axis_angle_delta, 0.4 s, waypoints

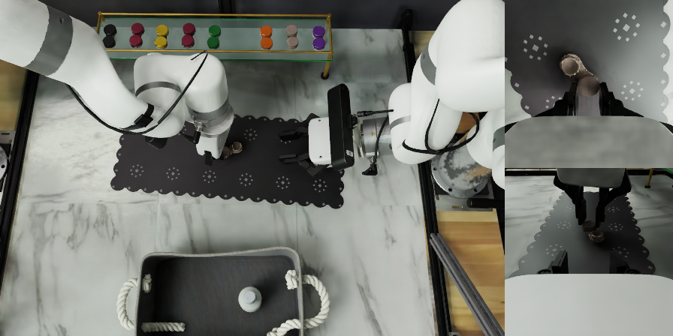R 39 -143 50, 1 94 -35, 100 -1 0, 46. L 44 2 31, 0 0 -100, -96 28 1, 26. Camera -340 -81 978, 34 1 -94, 1 -100 -1

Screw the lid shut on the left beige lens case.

right position: 0.0 -1.0 0.3; rotation: 0.38 -0.05 -0.92 0.2; gripper: 4.6
left position: -0.8 -0.5 0.4; rotation: 0.00 0.00 1.00 50.1; gripper: 2.0
